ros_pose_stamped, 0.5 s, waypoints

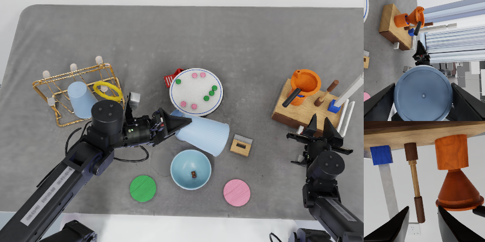R 342 -358 139, 96 -22 -17, 24 96 13, 31. L 265 25 280, 29 -91 -29, -8 -32 94, 60. Camera -2 2 976, 37 3 -93, 2 -100 -2
right_pose: {position: {x: 0.3420, y: -0.3576, z: 0.1387}, orientation: {x: 0.136, y: 0.753, z: -0.029, w: 0.644}}
right_gripper: {position: 0.0307}
left_pose: {position: {x: 0.2652, y: 0.0246, z: 0.2796}, orientation: {x: 0.800, y: 0.053, z: 0.144, w: 0.579}}
left_gripper: {position: 0.0599}

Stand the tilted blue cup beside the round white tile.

right_pose: {position: {x: 0.3328, y: -0.3401, z: 0.1466}, orientation: {x: 0.349, y: 0.691, z: 0.193, w: 0.604}}
right_gripper: {position: 0.0305}
left_pose: {position: {x: 0.2652, y: 0.0246, z: 0.2797}, orientation: {x: 0.800, y: 0.053, z: 0.144, w: 0.580}}
left_gripper: {position: 0.0186}
